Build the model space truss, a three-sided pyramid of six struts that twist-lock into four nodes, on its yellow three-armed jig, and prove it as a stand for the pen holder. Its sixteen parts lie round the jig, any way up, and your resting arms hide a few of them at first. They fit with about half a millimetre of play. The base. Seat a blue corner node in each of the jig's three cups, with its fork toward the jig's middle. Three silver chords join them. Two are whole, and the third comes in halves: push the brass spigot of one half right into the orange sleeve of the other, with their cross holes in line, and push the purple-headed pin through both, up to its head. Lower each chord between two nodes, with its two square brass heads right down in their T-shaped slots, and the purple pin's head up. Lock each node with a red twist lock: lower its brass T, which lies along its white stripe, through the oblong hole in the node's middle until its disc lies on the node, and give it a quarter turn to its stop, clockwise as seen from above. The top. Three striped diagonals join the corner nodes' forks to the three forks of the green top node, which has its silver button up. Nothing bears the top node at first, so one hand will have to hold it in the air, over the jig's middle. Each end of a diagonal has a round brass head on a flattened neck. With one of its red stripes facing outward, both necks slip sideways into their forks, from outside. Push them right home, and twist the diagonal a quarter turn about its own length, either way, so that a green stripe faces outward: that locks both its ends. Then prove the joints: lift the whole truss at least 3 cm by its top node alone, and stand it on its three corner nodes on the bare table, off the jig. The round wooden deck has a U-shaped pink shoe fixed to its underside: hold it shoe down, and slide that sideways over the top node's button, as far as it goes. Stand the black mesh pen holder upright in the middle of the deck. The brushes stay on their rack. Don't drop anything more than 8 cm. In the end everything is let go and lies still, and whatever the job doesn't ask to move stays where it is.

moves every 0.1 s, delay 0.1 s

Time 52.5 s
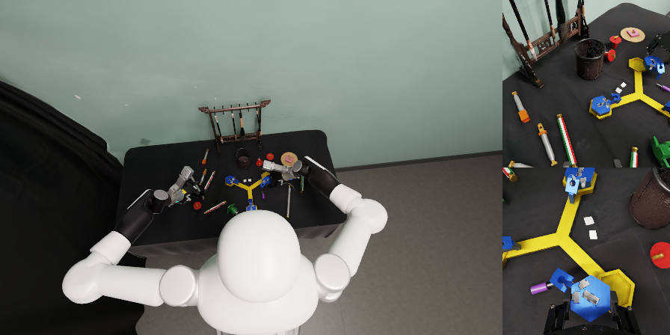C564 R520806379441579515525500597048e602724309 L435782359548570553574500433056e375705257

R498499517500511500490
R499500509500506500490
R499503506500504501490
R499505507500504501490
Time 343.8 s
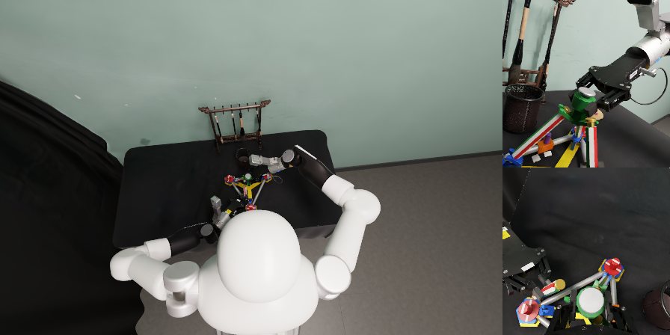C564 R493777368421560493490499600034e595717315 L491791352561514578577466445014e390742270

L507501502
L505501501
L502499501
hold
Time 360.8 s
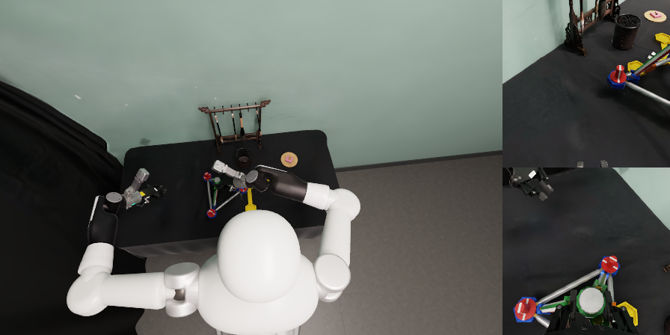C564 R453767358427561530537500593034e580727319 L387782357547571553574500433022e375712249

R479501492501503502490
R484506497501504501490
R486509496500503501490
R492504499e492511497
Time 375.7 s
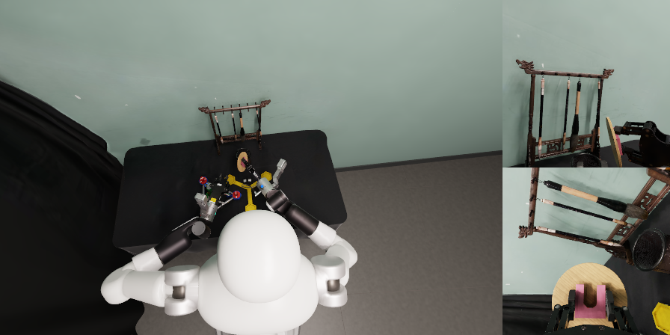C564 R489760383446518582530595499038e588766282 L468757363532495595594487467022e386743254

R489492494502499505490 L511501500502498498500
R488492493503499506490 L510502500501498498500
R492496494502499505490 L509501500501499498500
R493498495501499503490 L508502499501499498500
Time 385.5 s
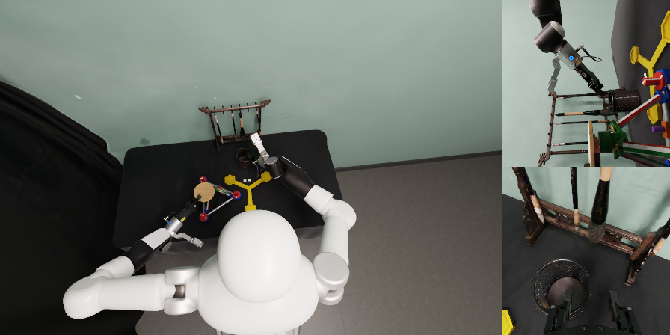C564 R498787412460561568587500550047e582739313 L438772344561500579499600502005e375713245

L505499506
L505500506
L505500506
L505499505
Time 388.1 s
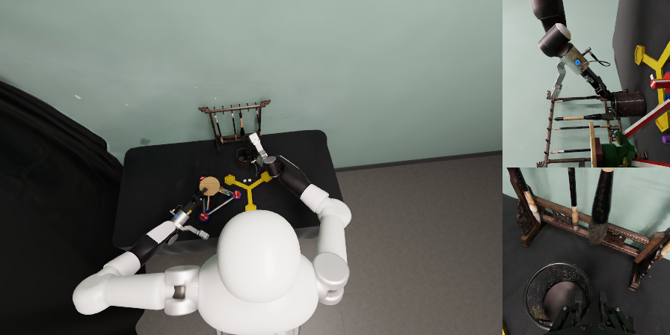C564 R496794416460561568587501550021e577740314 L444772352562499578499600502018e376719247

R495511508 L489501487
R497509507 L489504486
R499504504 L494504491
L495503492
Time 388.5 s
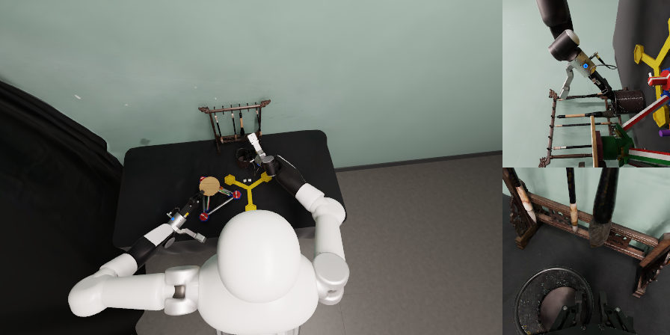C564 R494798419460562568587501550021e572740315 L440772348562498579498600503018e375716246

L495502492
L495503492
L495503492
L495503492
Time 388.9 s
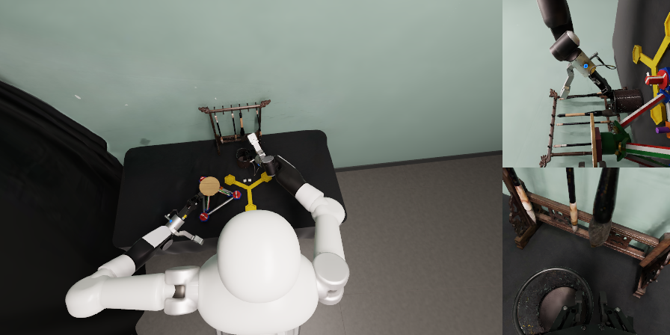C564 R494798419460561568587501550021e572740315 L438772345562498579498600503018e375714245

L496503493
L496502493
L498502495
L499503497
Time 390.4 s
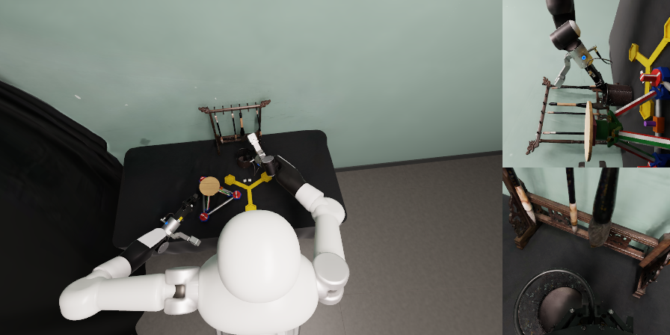C564 R494797419460561568587501550005e572740315 L430773344556509582510598483018e375706244

R500500500500500500495 L481498508485494493500
R500500500500500500495 L481499508485494493500
R498486499 L483499507487495493500
R497471497 L483500507488495494500
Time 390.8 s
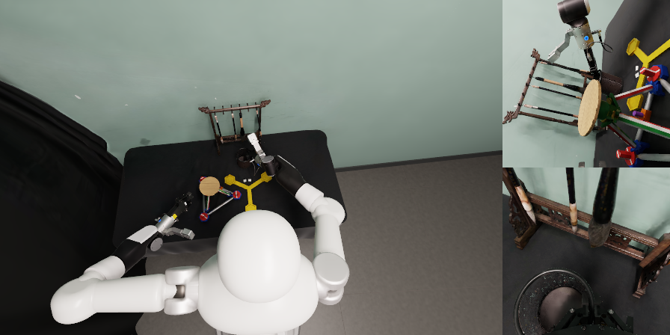C564 R495797418461562568587500550005e573739315 L423774347551520584522591465018e375701243

R496467499 L487499506491497496500
R491472492501496500495 L488499505492497497500
R485474484501494500495 L486500506491496496500
R483472481501494501495 L486500506491496495500
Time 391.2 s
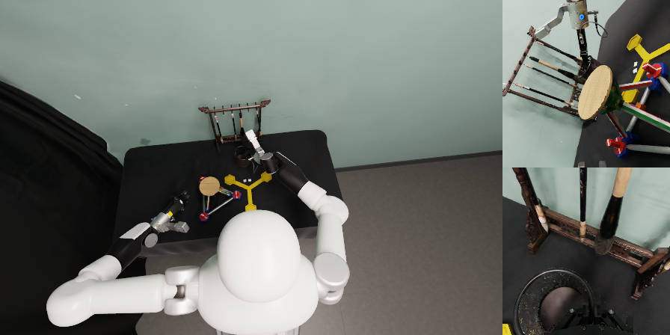C564 R491785415458562566584500554005e576737316 L418775348548529583531582453018e375697243

R482472481500494501495 L485500507491496496500
R482472481500494501495 L485501506490496496500
R482472481501494501495 L486500507490496495500
R490483489501496500495 L491498505495497498500
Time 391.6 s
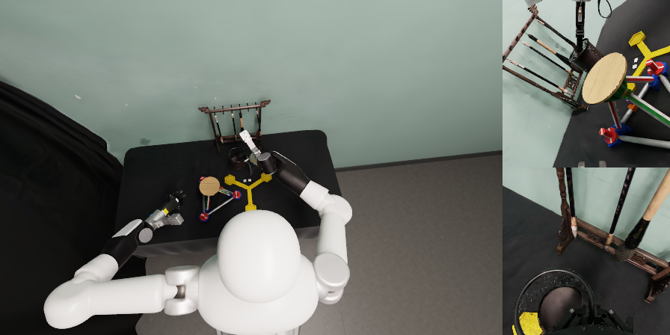C564 R483774406451561562579500561005e578734316 L412777350546538580541571442018e375695242

R489483489500496500495 L491498505495497498500
R485479483500495500495 L489501505491497496500
R481472480501493501495e499498501 L485500507491496496500
R489483488500496501495 L489499506496497498500
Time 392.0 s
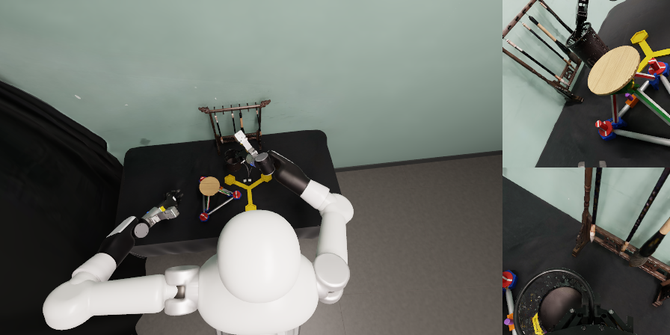C564 R478766400447561559574500567005e579733317 L408778351545545577548561437018e375694242

R488483488500497501495 L490499505495498498500
R484480481500495500495 L488501505491497496500
R479472479501493501495 L485500507490495495500
R488482489501496501495 L491499505495497497500
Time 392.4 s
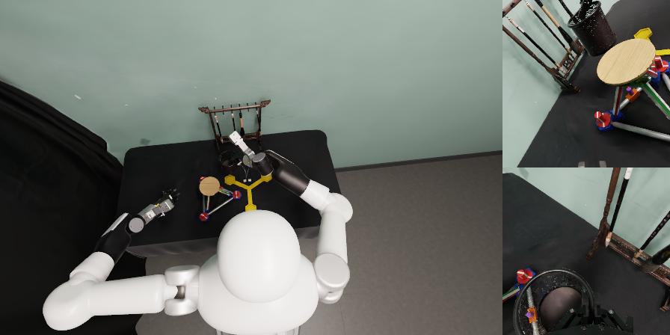C564 R473758393443561555570500572005e578731318 L404779352544551574555550433018e375694242

R488483488500496501495 L492499506495498497500
R484479482500494500495 L489501506491497496500
R479471479501493501495 L485500508491495496500
R487482488501496501495e500485505 L491498506496497497500
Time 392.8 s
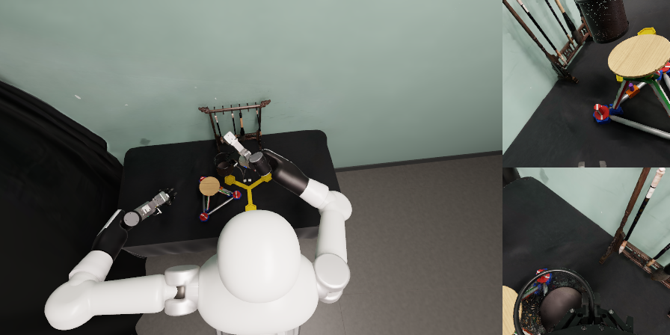C564 R467751386439561551564501577005e577728319 L400780353544557569560538430018e375696242

R487485487501496501495e500484505 L492499505495498497500
R486483482501494499495 L489501505491496495500
R479478476500492500495 L486500508491495495500
R476483474500492500495 L486500508491496495500
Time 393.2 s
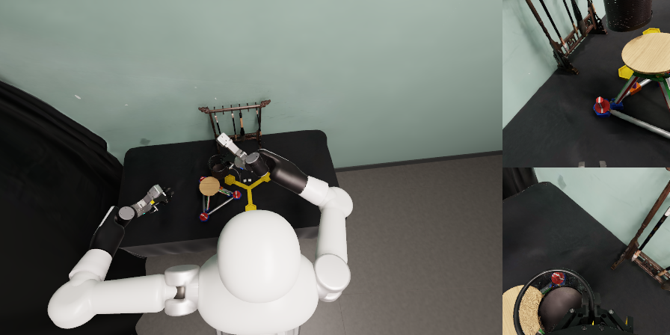C564 R462745380436561547559500581005e576724320 L396781354545562564565526429018e375699243

R477489475501492500495 L487499508491496495500
R480493478500493501495e497486504 L489498507493496496500
R485496482500495500495e499485503 L492498507495497497500
R493497491501497499495 L495498505498498498500
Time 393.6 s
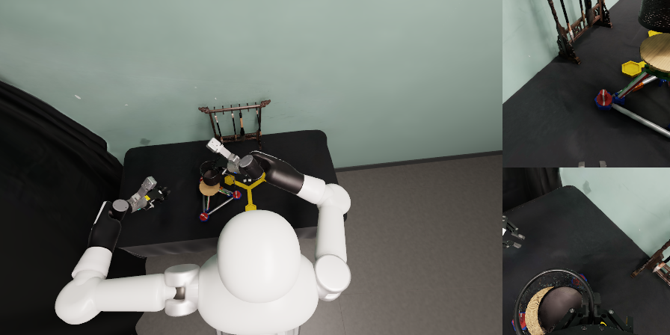C564 R454742371432561541551500586005e573721322 L392782355546567558570513430018e374705245

R494503493 L495498505497498498500
R494507493500498500495 L493500503495498497500
R494509492e501496500 L493499505497498497500
R495508494500498500495e502495501 L494499505497498498500
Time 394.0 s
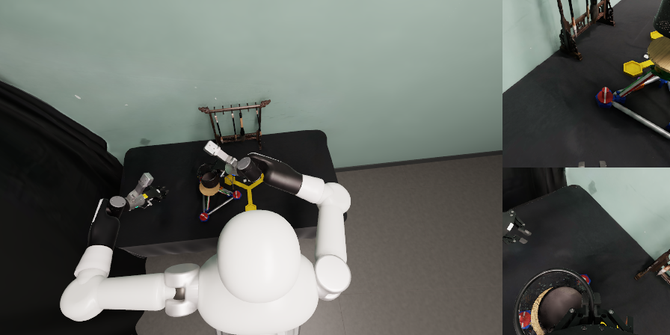C564 R452745368430561539549500587005e573719322 L389782356547569555572506431018e375708246

R497505496 L495499504497498499500
R497505496500498500495 L496498504498498498500
R496506495 L496499503497499498500
R496507495 L495499504497499498500
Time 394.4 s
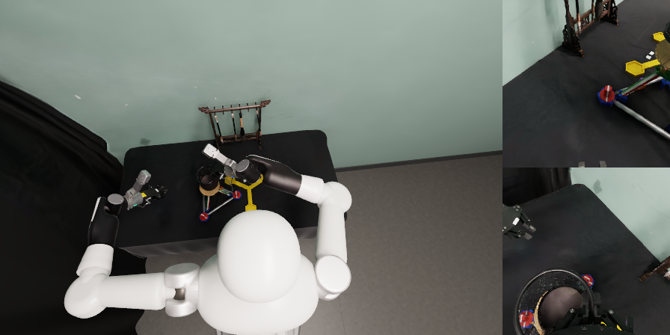C564 R451746367430560538547500588005e573719322 L388783356548571552573501432018e375711248

R497504496 L497497505
R498502497 L498498503
L499499501
hold
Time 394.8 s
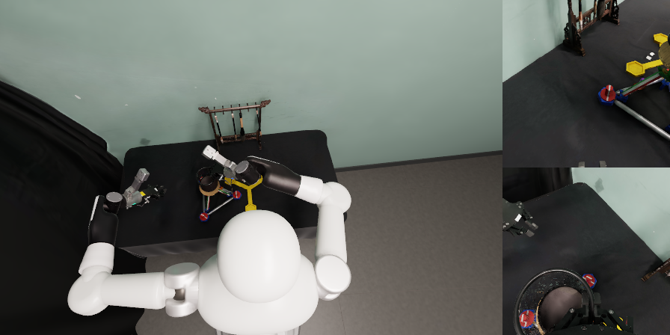C564 R450747366430561537547500588005e572719322 L387782357548570552574500432018e375712249

hold
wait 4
R499504500500500499495
R498507499500500498495
R498508500499500497495
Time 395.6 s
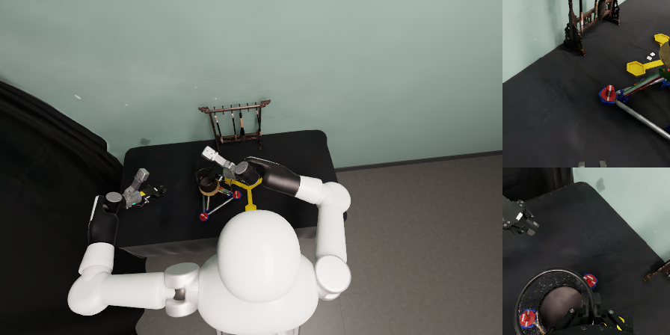C564 R450749366431562537546499589005e571719322 L387782357548570552574500433018e375713249

R499508501499501497495
R499505501
R499505500500500499495e499494501
R501507501e500494501
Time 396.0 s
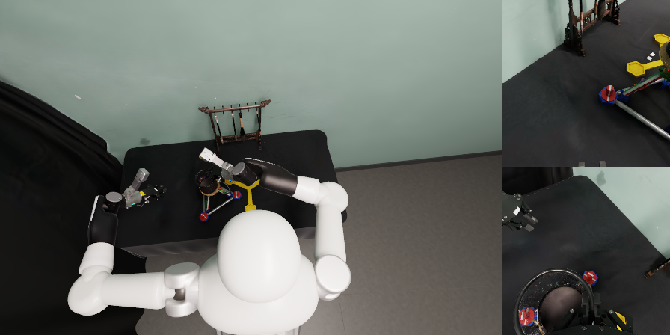C564 R449751365432563537547498588005e570719322 L387782357548570552574500433018e375713249

R502503503
R502500503
R502500502
R502500502
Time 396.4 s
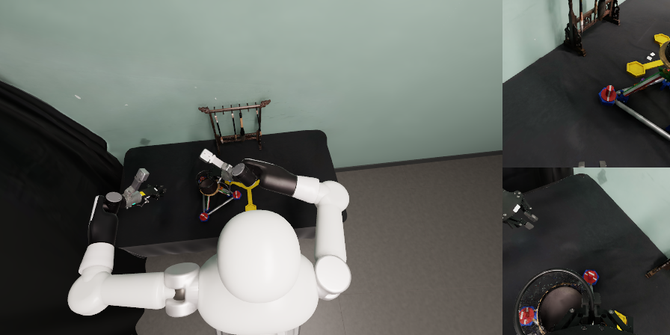C564 R449752365432564537547498588005e570718323 L387782357548570552574500433018e375713249

R501500502
R501500502
hold
hold
hold
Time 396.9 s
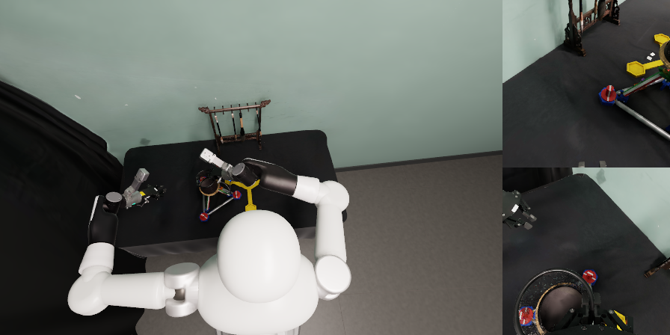C564 R449752366433564537547498588005e570718323 L387782357548570552574500433018e375713249

R500500500500500499514
R500500500500500499514
R499500500500500500511
hold
hold
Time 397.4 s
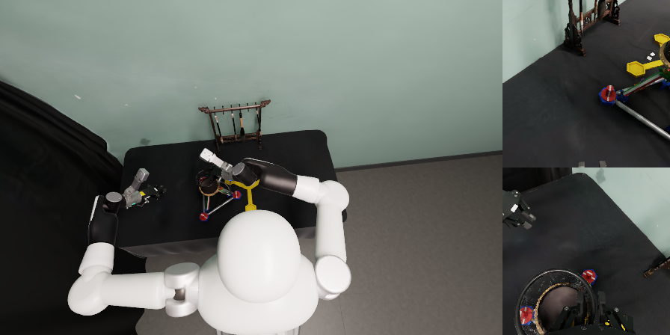C564 R449752366433564537547498588018e571717323 L387782357548570552574500433018e375713249

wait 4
R507488495
R514476491
R518464491
R519462490
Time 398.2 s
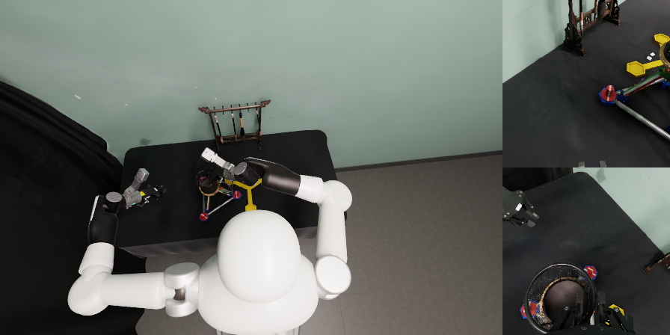C564 R455743362433565537547498588018e575714322 L387782357548570552574500433018e375713249

R520460490
R521459489e522472495
R513474494e515477497
R506489501
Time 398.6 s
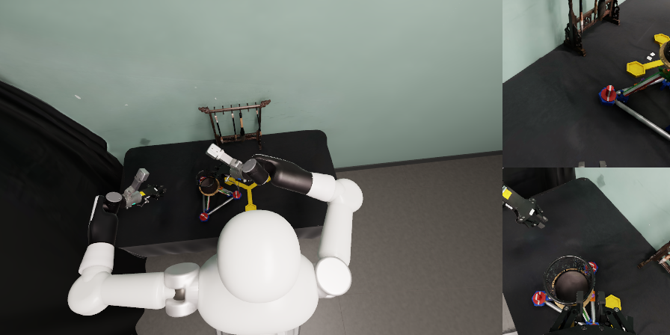C564 R461731359433564537547498588018e580709321 L387782357548570552574500433018e375713249

hold
hold
hold
hold
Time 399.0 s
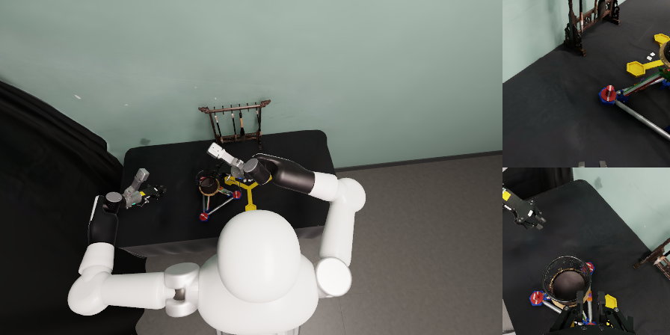C564 R461731359433564537547498588018e581707321 L387782357548570552574500433018e375713249

hold
hold
hold
hold
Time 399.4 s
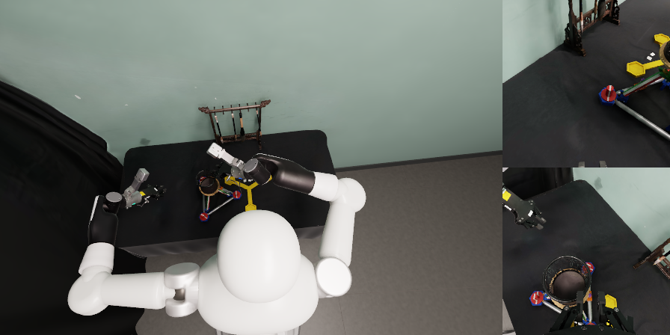C564 R461731359433564537547498588018e581707321 L387782357548570552574500433018e375713249

hold
hold
hold
hold
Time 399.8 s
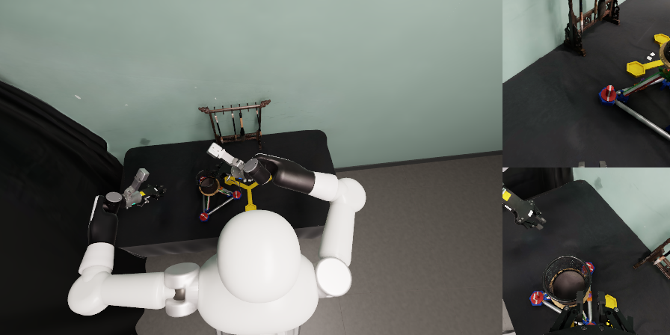C564 R461731359433564537547498588018e581707321 L387782357548570552574500433018e375713249

hold
hold
hold
hold
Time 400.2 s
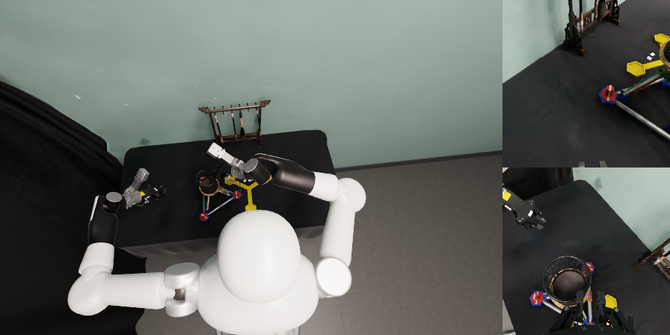C564 R461731359433564537547498588018e581707321 L387782357548570552574500433018e375713249

done
